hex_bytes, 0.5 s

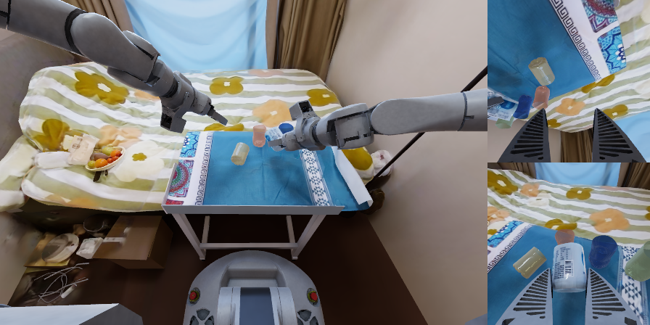R 123 507 528, -29 73 62, 93 5 36, 63. L -112 421 565, 29 78 56, -85 -5 52, 86. Base. Head 0 51. Camera 631, -1 76 65, 100 1 0

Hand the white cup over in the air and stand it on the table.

8E577E8208D989153E81B7CA78E7D889F7F9A16452800800800800800
